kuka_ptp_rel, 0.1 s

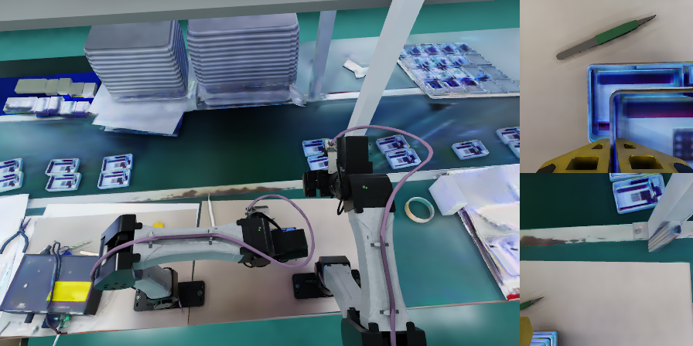R joints -3 51 67 -71 -2 -2, 209 -234 248, 57 0 -82, 1 -100 0, 94. L joints -85 89 71 -69 -25 -84, 95 -39 134, 42 1 -91, 0 -100 0, 2. Camera -152 -45 878, 54 -1 -84, -6 -100 -3

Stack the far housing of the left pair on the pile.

R: GRIP(94.4)
L: PTP_REL {A1 0.87, A2 -0.74, A3 -1.78, A4 1.62, A5 0.06, A6 1.03}
L: GRIP(0.0)
